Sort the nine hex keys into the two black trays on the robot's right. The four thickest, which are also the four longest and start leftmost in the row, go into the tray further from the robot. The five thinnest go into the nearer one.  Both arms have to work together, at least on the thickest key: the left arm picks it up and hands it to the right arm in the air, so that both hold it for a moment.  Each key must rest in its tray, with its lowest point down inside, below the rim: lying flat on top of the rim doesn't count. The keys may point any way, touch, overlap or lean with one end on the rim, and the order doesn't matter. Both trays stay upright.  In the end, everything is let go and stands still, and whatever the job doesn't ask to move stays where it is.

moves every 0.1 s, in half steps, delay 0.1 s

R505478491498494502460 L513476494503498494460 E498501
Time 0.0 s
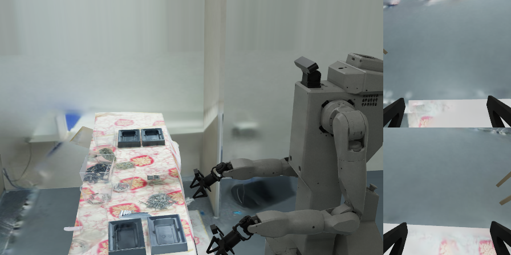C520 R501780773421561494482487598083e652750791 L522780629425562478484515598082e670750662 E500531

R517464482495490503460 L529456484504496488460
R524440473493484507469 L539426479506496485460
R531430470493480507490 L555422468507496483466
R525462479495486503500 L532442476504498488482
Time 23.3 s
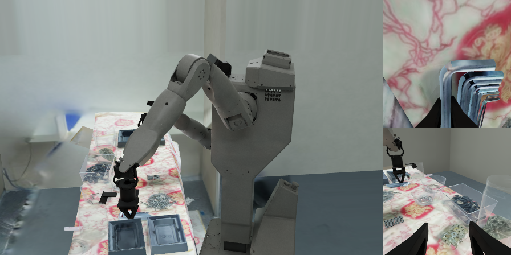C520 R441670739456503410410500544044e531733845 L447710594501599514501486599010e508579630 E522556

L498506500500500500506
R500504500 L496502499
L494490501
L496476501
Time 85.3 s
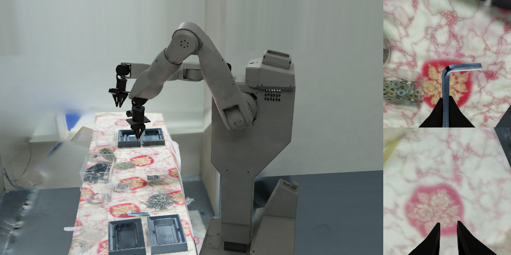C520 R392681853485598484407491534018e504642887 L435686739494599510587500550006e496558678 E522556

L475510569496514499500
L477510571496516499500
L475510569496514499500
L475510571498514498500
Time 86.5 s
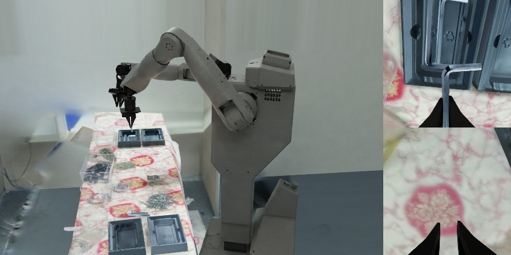C520 R392681853485598484407491534018e504642887 L420686779498600507597500524006e480567712 E522556

L479530569496516499500
L482546564498514500500
L490566543498508498500
L498570524
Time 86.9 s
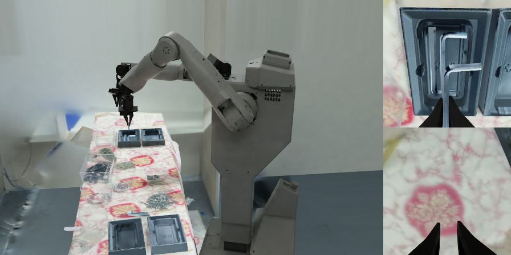C520 R392681853485598484407491534018e504642887 L416691792499600506599501515006e476574722 E522556

L500558512
L499546506
L499540504
L499534504
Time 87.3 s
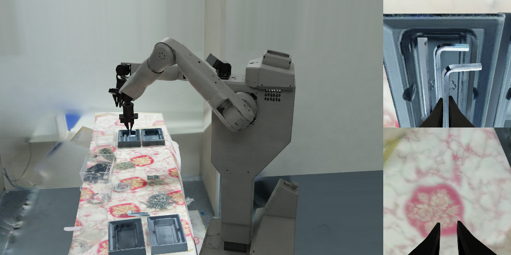C520 R392681853485598484407491534018e504642887 L417701793500600505599499514006e472579725 E522556

L499530504
L500520502
L500520502
L500520502
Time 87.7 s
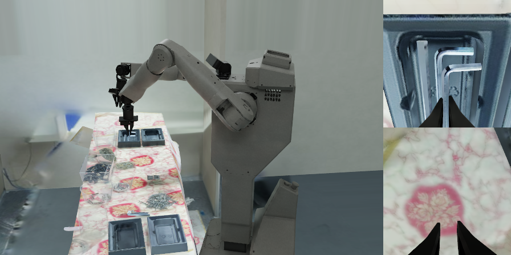C520 R392681853485598484407491534018e504642887 L416704793500600505599499514006e471581725 E522556

L500522502
L502524502
L502524502
L501516504500500500514
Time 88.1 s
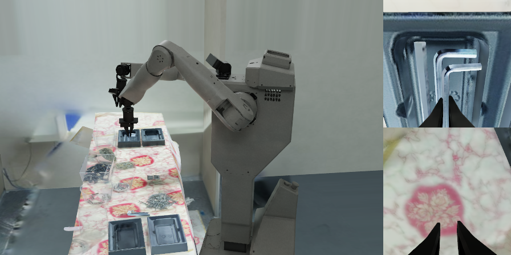C520 R392681853485598484407491534018e504642887 L416707793500600505599499514008e470582726 E522556

L500510502500500500508
L500506502
L500506502
L500506502
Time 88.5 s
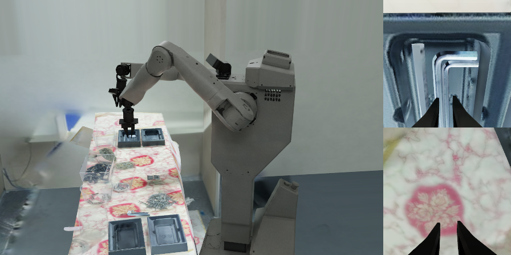C520 R392681853485598484407491534018e504642887 L416707793500600505599499514014e470582726 E522556

L500506502
L500506502
L500506500
L500506500
L500504500
L500504500
L500504500
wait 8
L501478496
L503452492
L507432485
L504420480
L508430465502496502509
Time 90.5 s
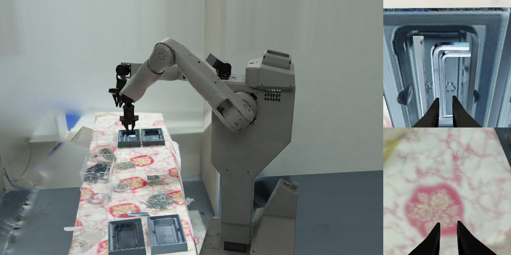C520 R392681853485598484407491534018e504642887 L417696790499600505599500514015e474576722 E522556

L515442452502492502509
L523462439502486500506
L523474433504484501500
L524486427504484501500
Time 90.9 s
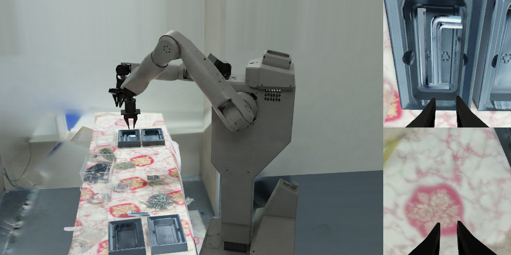C520 R392681853485598484407491534018e504642887 L422690779499600507597500523022e480568713 E522556

L524492427504484501500
L527494430504486501500
L527494432504486503500
L527494430504486501500
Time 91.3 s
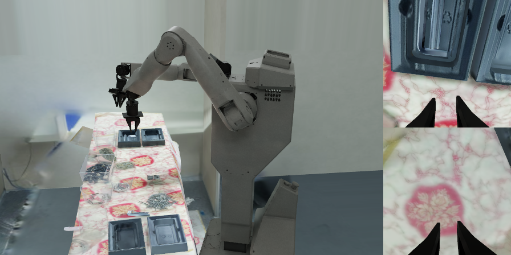C520 R392681853485598484407491534018e504642887 L427690765497600508594500533022e485563702 E522556

L527494432504486501500
L525492431504486501500
L527494432504486501500
L524494433504484501500
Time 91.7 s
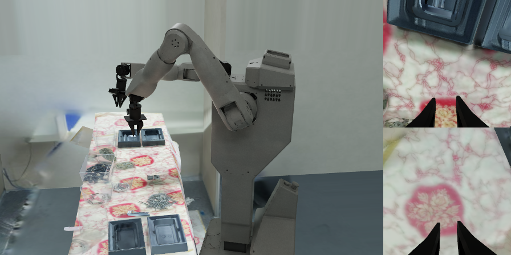C520 R392681853485598484407491534018e504642887 L432689751496600509591500542022e490559692 E522556

L524494433504484501500
L523496433504486503500
L523496433504486503500e530500424
L521496433504486501500e529504418
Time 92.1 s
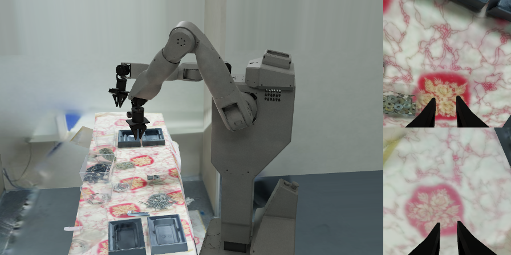C520 R392681853485598484407491534018e504642887 L436689739493599509587501550022e495557682 E522556

L521498433506486499500
L517498428504484501500
L519496432504486501500
L518496436504486501500
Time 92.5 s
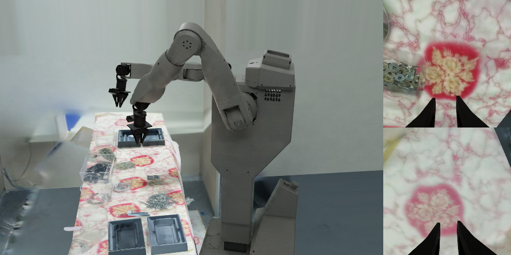C520 R392681853485598484407491534018e504642887 L440689722493599511580499560022e502557667 E522556

L514498433504484499500e535512431
L515500432503484496500e535516433
L513500431503486496500
L513500431503486496500
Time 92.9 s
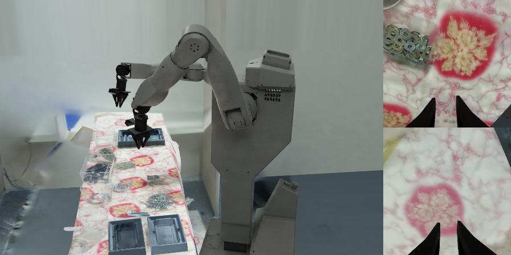C520 R392681853485598484407491534018e504642887 L442689710493599512573497568022e508558658 E522556

L510500435505486497500
L510500435505486497500
L508502432503484496500
L508502432503484496500
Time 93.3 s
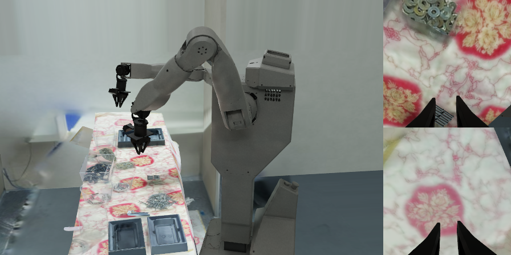C520 R392681853485598484407491534018e504642887 L444690695495599512565495576022e514559650 E522556

L506500434502486498500
L506502432502486498500
L504502432505486497500e527502485
L502502431505486497500e524500490
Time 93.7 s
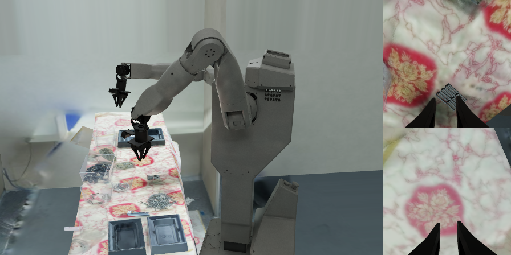C520 R392681853485598484407491534018e504642887 L447691679497599513555490583022e521560645 E522556

L501502429500484498500
L500500433500484498500
L500500433502486498500
L501502431503486496500
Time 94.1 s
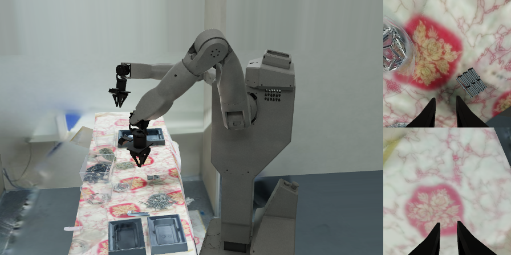C520 R392681853485598484407491534018e504642887 L448691665497599513546489588022e524560642 E522556

L502504431503484496500e511504494
L502504431503484496500e506502499
L503504429503486496500
L501502429502486498500
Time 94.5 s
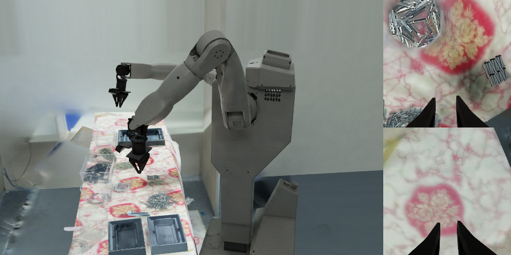C520 R392681853485598484407491534018e504642887 L449692653499599515537486592022e526561641 E522556

L501506429502486498500
L502506431503484496500e496506499
L501506431503484496500e489504504
L503506427501484496500
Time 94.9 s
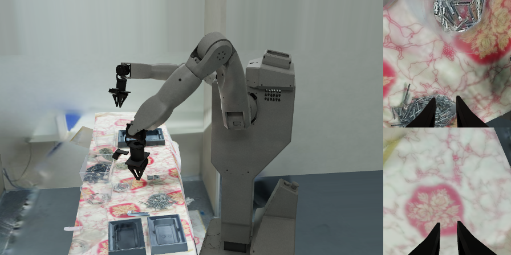C520 R392681853485598484407491534018e504642887 L450692636499599516525484596022e527562639 E522556

L503506427501486496500
L503508427503486496500
L503510429503486496500
L505514430503484494500e478516496
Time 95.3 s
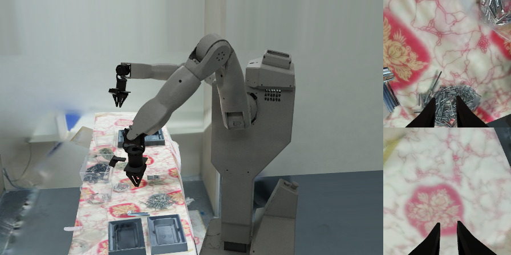C520 R392681853485598484407491534018e504642887 L450692623499599517516484597022e525564638 E522556

L505516430503484494500e472514499
L505526430501484496500
L501530437501488496500
L500526465502492498500
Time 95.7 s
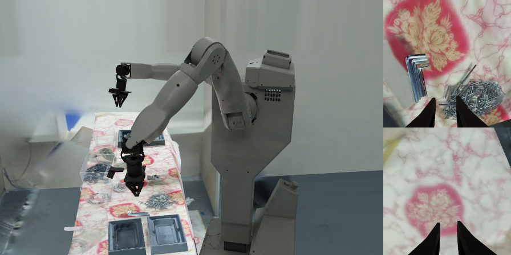C520 R392681853485598484407491534018e504642887 L450695609500598517504483598022e521567636 E522556

L501530474
L505532474e472520497
L505534474e470520499
L504530476
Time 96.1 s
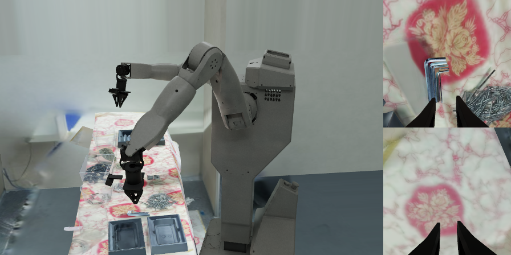C520 R392681853485598484407491534018e504642887 L451701603501598517503483598022e518570633 E522556

L501524486
L500520490
L499518492
L501518492
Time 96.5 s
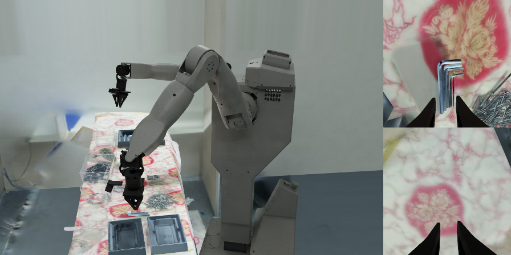C520 R392681853485598484407491534018e504642887 L451703601500598518503482598022e516572632 E522556

L501520492
L501520492e486514497
L501516494e488512500
L503512496
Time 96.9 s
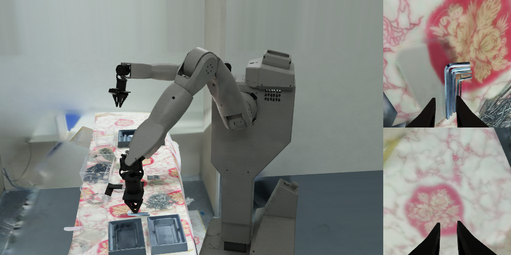C520 R392681853485598484407491534018e504642887 L451706599501598517503483598022e515574631 E522556

L500506500
L500504502
L500504502
L500504502
L500504502
L500504502
L500504502
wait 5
L500514500
L502526500500496500500
L502526498
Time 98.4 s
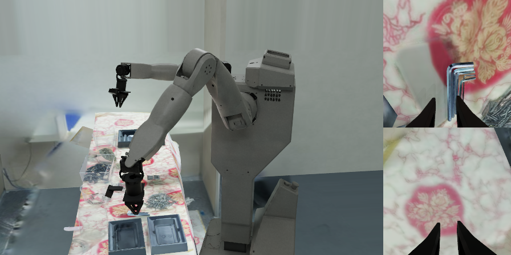C520 R392681853485598484407491534018e504642887 L451708600500598519502481598022e514575631 E522556

L504522499
L502516498
L500514498
L501512496500500500495
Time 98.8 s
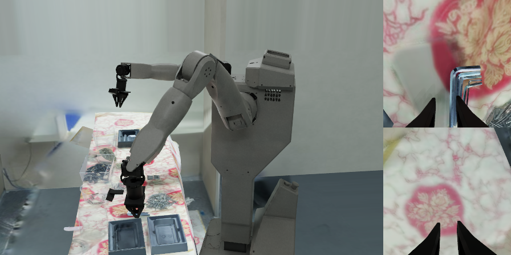C520 R392681853485598484407491534018e504642887 L452710599500598519501481598021e513577629 E522556

L499510492500500500495
L499512492492500501492
L499512494484500501494
L498508491486502501494
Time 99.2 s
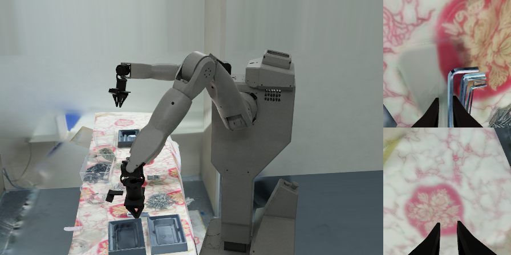C520 R392681853485598484407491534018e504642887 L452710598500599514500486599011e513577630 E522556

L498508498494502501495
L502508500498500500495
L500506502500500500495
L500506502500500500495e505506493
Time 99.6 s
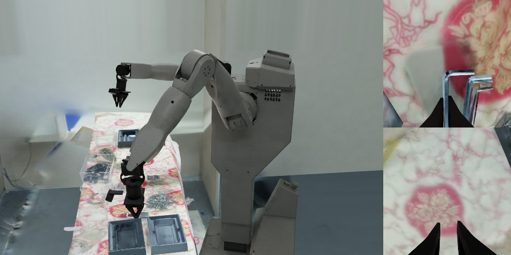C520 R392681853485598484407491534018e504642887 L451710597500599511501489599004e513576631 E522556

L502506502
L500506502
L500504502500500498506
L496498501
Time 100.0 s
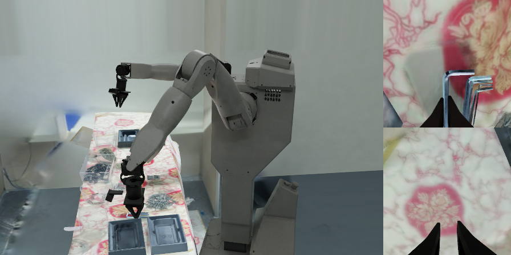C520 R392681853485598484407491534018e504642887 L451710597500599511501489599004e513576630 E522556

L494484499
L494470497
L497450495
L499434496
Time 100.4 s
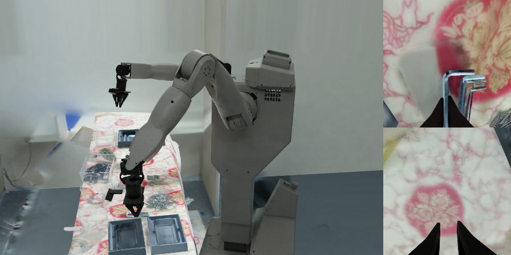C520 R392681853485598484407491534018e504642887 L451708599501599513501487599004e514574632 E522556

L499432494
L501442492
L501466494
L501486494
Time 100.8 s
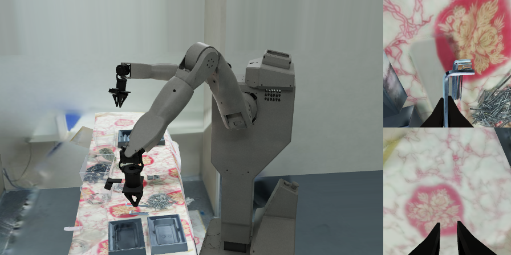C520 R392681853485598484407491534018e504642887 L451697598500599511502489599004e516569635 E522556

L500496498
hold
hold
L499496496
L499498496
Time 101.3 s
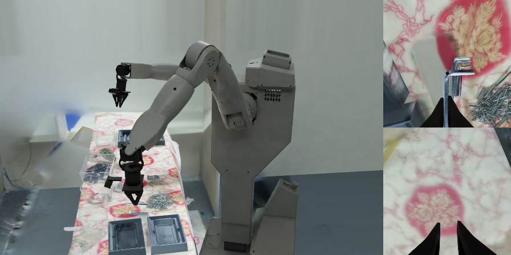C520 R392681853485598484407491534018e504642887 L451697598500599512502488599004e517568636 E522556

hold
hold
L500488520500506502508
L500476543499510504500
L499466563499514504500
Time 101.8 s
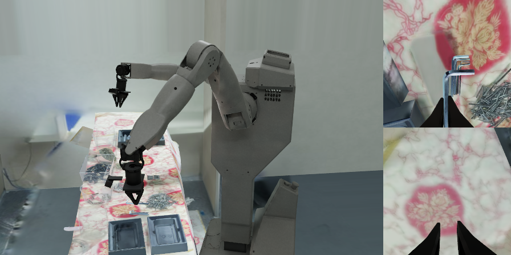C520 R392681853485598484407491534018e504642887 L453696601501599512504488599004e518567638 E522556

L494462566499516504500
L491470570499518506500
L495478570499516506500
L497488571497516504500
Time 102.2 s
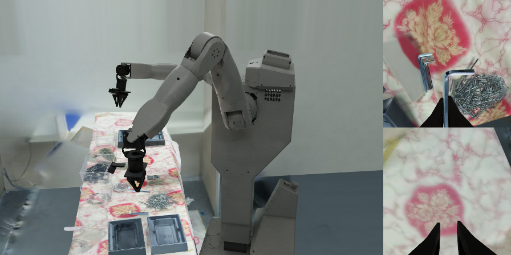C520 R392681853485598484407491534018e504642887 L452689616499599512516489598005e522560644 E522556

L495492572497516504500
L493496574499516504500
L494498574499514504500e517492509
L495498572499514504500e517494505
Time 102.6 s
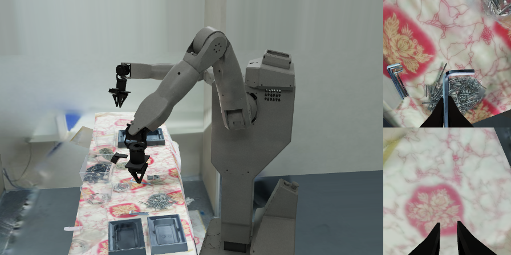C520 R392681853485598484407491534018e504642887 L451688630498599511527490596005e524557648 E522556

L494498574499514504500
L497500573499514504500
L496500575499516504500
L494500574499516504500e508500503
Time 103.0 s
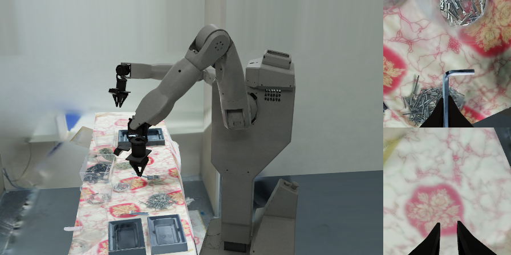C520 R392681853485598484407491534018e504642887 L450688645497599510537492593005e526555650 E522556

L495500572499514504500e506502499
L494500574499514504500
L497504573500514502500
L497504573500514502500
